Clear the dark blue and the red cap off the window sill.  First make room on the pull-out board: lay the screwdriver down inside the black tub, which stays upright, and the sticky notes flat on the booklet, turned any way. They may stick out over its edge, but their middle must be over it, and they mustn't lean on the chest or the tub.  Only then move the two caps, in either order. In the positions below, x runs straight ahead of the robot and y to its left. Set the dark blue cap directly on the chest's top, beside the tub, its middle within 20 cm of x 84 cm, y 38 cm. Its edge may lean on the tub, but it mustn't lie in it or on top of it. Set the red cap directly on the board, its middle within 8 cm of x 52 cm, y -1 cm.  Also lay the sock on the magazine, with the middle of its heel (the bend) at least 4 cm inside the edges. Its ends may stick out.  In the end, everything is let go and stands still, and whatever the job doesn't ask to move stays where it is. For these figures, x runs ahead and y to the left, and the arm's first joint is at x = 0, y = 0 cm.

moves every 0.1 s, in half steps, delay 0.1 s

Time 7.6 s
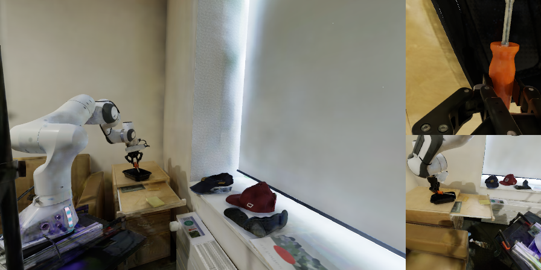C507 R369609632509598519412516456028e361505507

R504494500
hold
hold
hold
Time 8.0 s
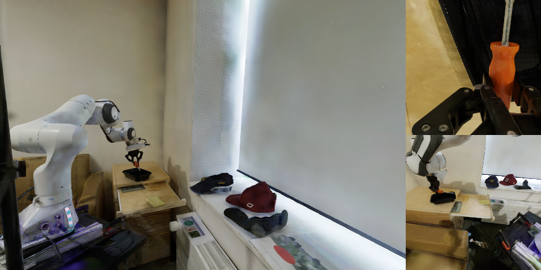C507 R370608633510598517413517454028e361506507

hold
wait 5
R494524499500502500490
R492550498500504500490
R491576500
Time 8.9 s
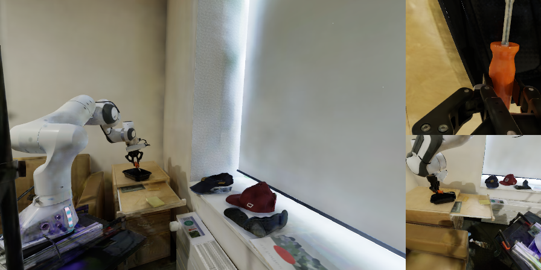C507 R370609632510598517413517453028e361507508

R492592502
R495582509504506500490
R497568514507506499490
R497546517507506499490
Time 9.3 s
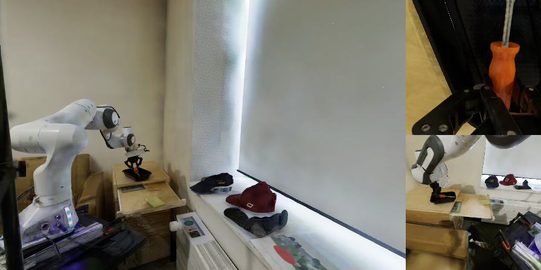C507 R369621630510598514413516453029e360513509

R496532516506504501490
R496520516506504501490
R497512514506504501490
R498508512506506501490
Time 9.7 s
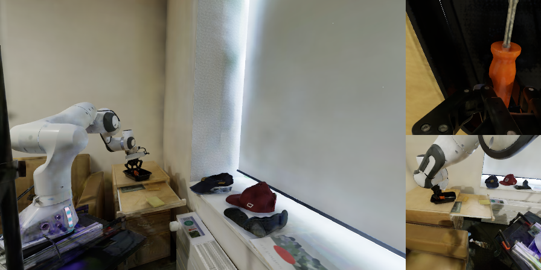C507 R369625631511598515413517453028e360517509

R497506510506506501490
R498506508506506501490
R498506508506504501490
R499504506
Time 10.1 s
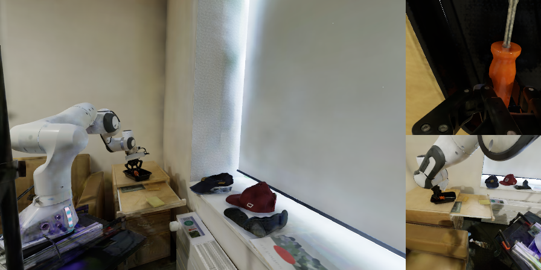C507 R369625632511598516413517454028e360518510

R498504503
hold
hold
hold
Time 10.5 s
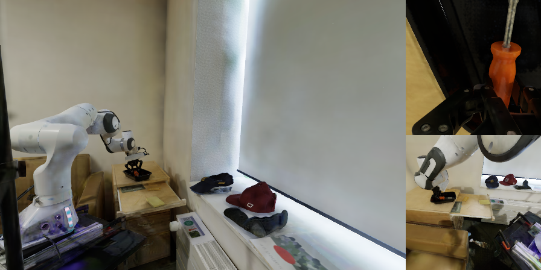C507 R368626633511598518412518455028e360519510

hold
hold
R502500497500500500518
R502498497500500500518
R500498496500500500518
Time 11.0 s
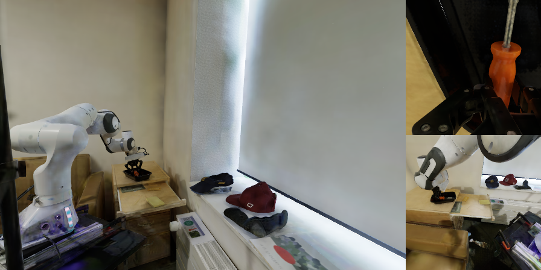C507 R368626633511598518412518456031e360519510

R500498496497500501511
R498476492
R498452487
R510430466496498502540
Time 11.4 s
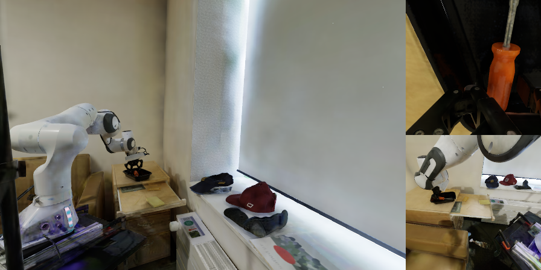C507 R369625633511598519412518456046e360517509

R524416442495498501540
R554428402491494504540
R576446366488490505534
R594466339486486508525
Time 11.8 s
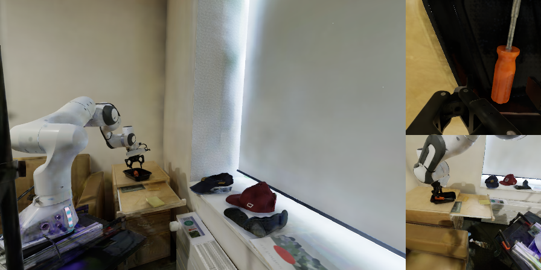C507 R373616629511598518412518456071e362506507

R595476324485486510516
R587480319487486511507
R577478320487484511500
R570478324489484512500
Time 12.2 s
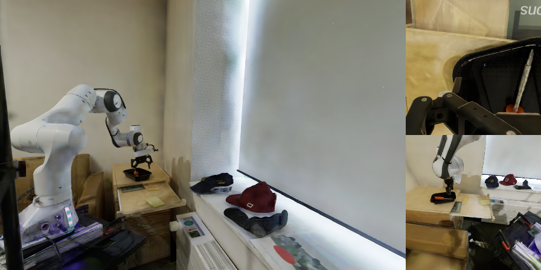C507 R392615608510599512414514451091e370489500

R569478330491484511500
R571480335493486512500
R570482340494486510500
R572484345494486510500
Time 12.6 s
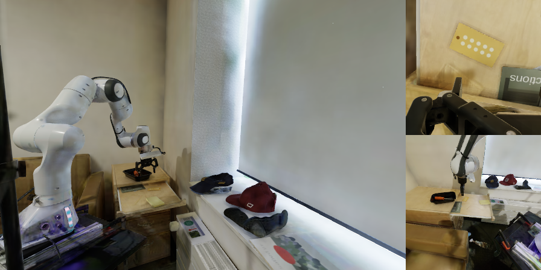C507 R407615584506600506416509446091e378477491

R572486350497486510500
R571490354497488510500
R572492357499488511500
R567494370500488509500
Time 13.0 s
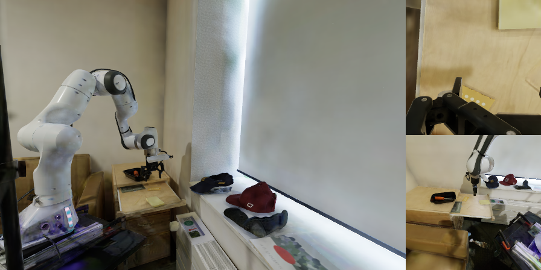C507 R422616560504600501418504443091e385470482

R562494383501490507500
R543492412501490505500
R528490438501492505500
R509488473504492505500
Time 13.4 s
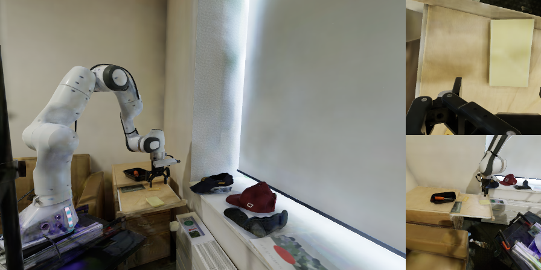C507 R434617541501600498419500441091e391466475

R497484498505494503500
R490484510505494503500
R488484516505494503500
R491486516505494503500
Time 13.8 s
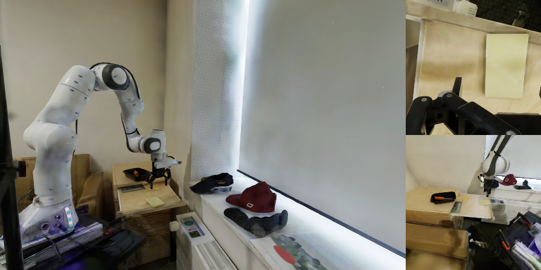C507 R435617537501600498420500440091e392465473

R492486514505496503500
R496488511505496503500
R499490506
R500494500
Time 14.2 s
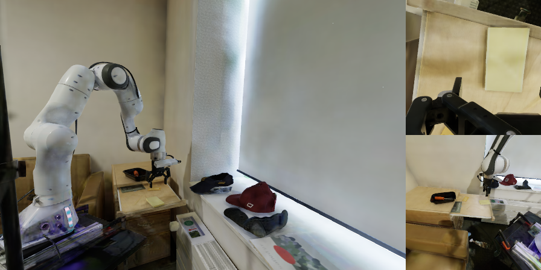C507 R434616539500600500421500438091e392465473

hold
hold
hold
hold
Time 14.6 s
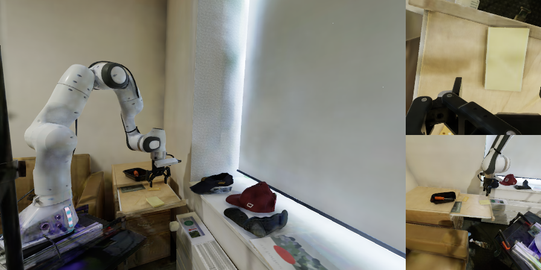C507 R434615538499600501422500438091e392464472

hold
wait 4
R492522493
R483540486
R475572479498502499500
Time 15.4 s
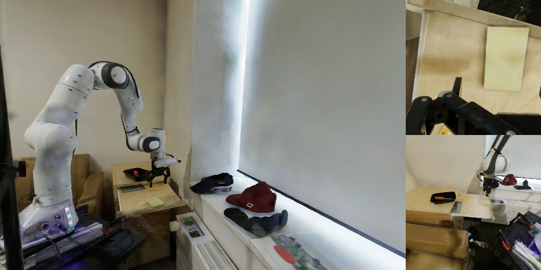C507 R433616538500600501422500438091e392465472

R473596478
R478604485
R488602493
R497584501
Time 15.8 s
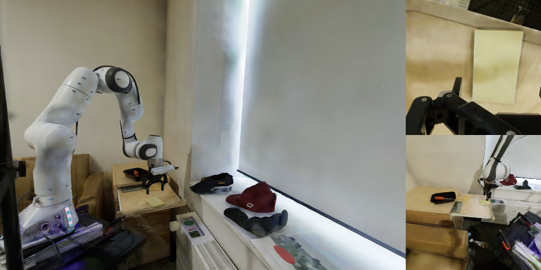C507 R429626534499600501422500438091e394469476

R505566507
R511548513
R512536516
R512526516
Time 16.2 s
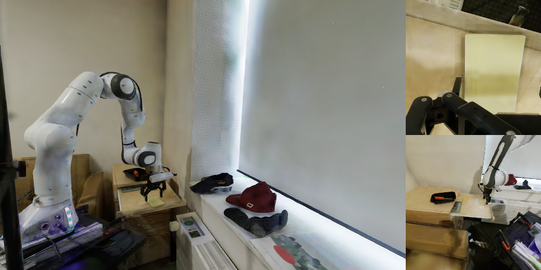C507 R428635533499600501422500438091e397474480

R511522513
R511518513
R509518512
R510516510498504499460
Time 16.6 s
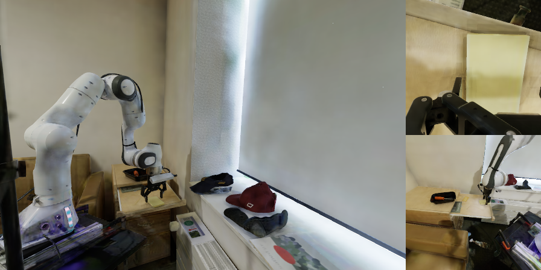C507 R428636533499600501422500438091e398475481

R510516510498504499460
R510516510498504499460
R510518510498502499460
R508516509498502499460
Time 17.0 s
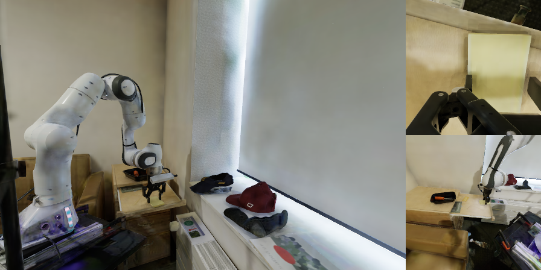C507 R429636534499600501421500439065e398476481

R502520504498500499460
R498522499497500501460e504518514
R500500500500500500460
R500500500500500500469
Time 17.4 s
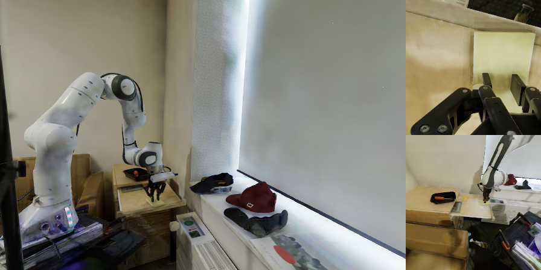C507 R430635535500600502421501439026e397475481

R498502499500500500479
R499502497500500500488
hold
hold
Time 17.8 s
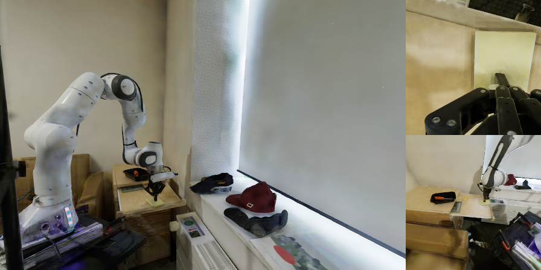C507 R430634535500600502421501439000e397475481

hold
R496498495497498501540
R495492493495498501540
R495492493495498501540
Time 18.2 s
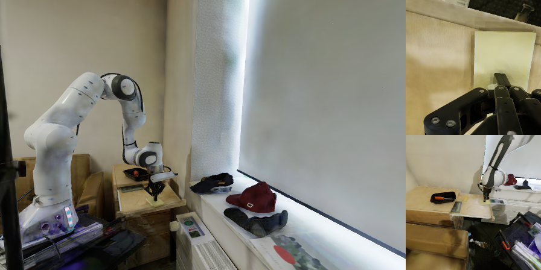C507 R430634535500600502421501439007e397475481

R496492491495498501540
R496492491495498501540
R496492491495498501540
R496492491495498501540
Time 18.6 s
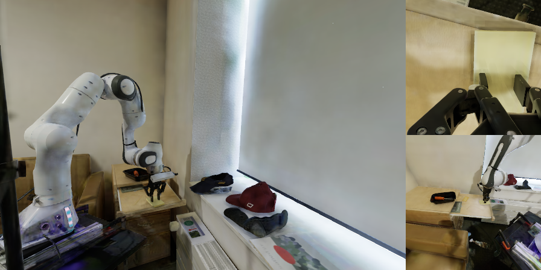C507 R430634535500600502421501439043e397475481

R496492491495498501540
R497496494496498500534
R499502497497498501525
R500510500498498499516
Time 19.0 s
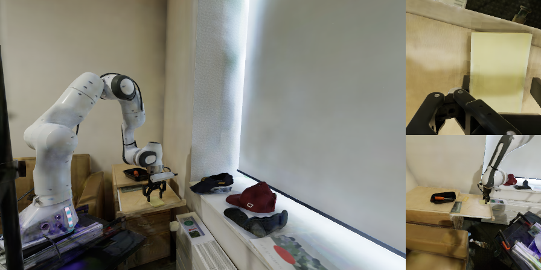C507 R429635534499600500421500438080e397475481

R501518498500500500507
R503524499
R502530501
R503528502
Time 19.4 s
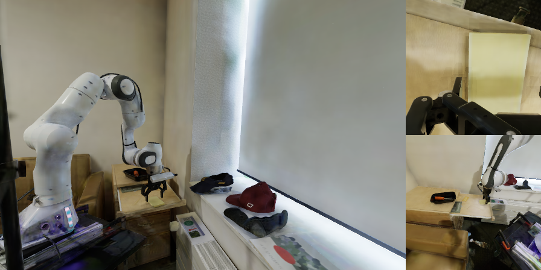C507 R428636534499600500422499438091e397475481

R505526507
R508520509
R509516512
R509512512
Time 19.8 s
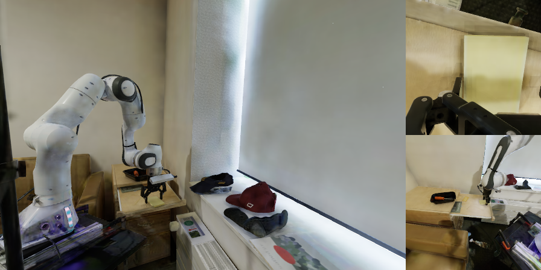C507 R428638533499600499421498438091e397477482

R507512511
R507512511
R507512511
R507510508
R505508507
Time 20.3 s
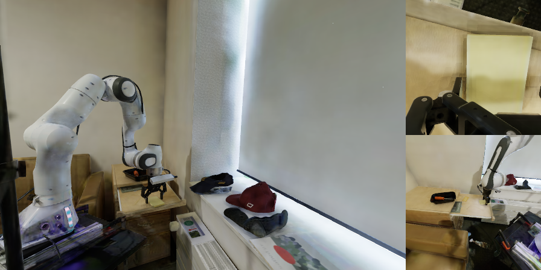C507 R429638534499600499421499438091e398477483

R502506504
hold
hold
hold
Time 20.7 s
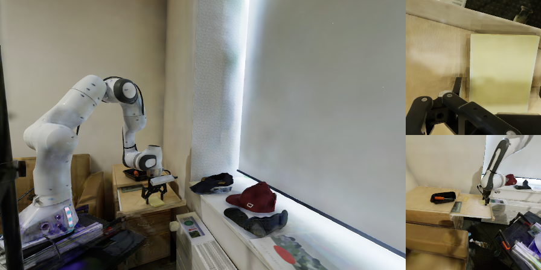C507 R429640534500600500421500438091e398478483

hold
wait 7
R498496499500500500460
R498496499500500500460
R498496499500500500460
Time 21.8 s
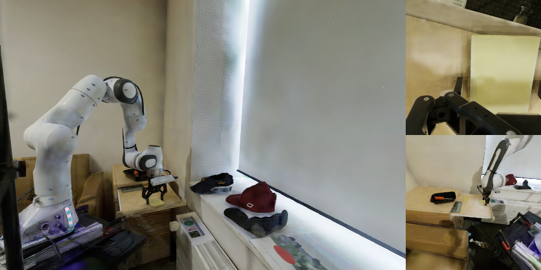C507 R429640534500600500421500438084e398478483

R498496499500500500460
R495500497497498501460
R492498493497498501460
R492498493497498501460
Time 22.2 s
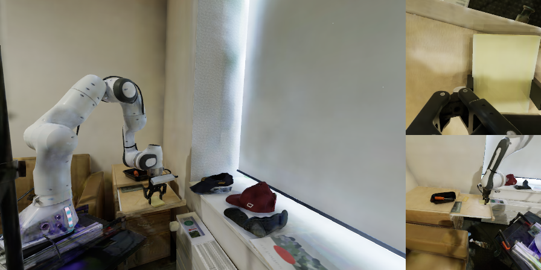C507 R430638535500600501421501438067e398478483

R492498493497498501460
R493498492
R493498492
R495498493
R496496495
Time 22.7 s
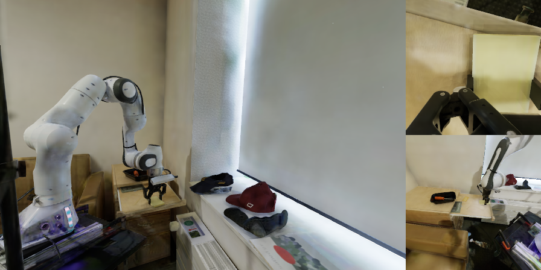C507 R429639535500600501422501438067e398478483

R498496496
R498496496
R498496496
R499496497
R501496498
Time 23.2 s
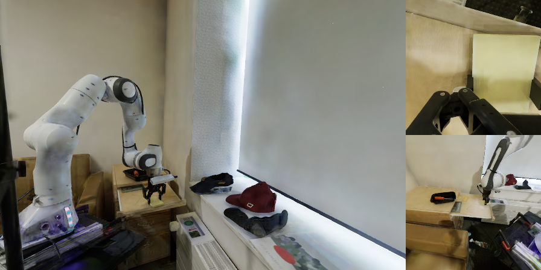C507 R429638534500600500422500438067e398478483

R503498499
R504498500
R504500500
hold
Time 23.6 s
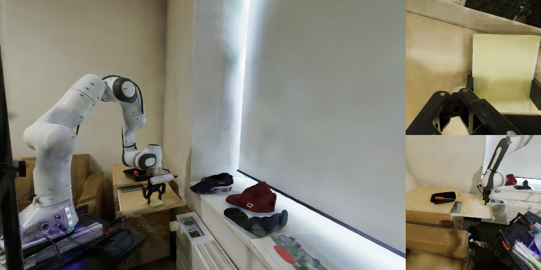C507 R429638534500600500422500438067e397477483

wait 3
R499474502
R498448503
R476432518500504500490
R452426532500508500490
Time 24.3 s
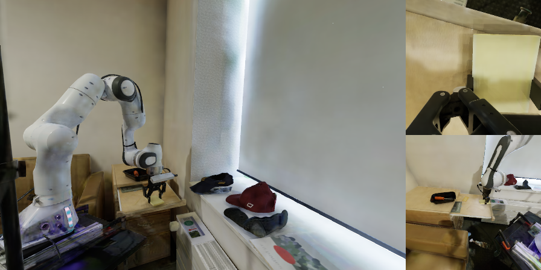C507 R429635535500600500422500437067e396475482

R407448558500512500490
R375474578500516500490
R353498593500520500490
R347512599501522503490
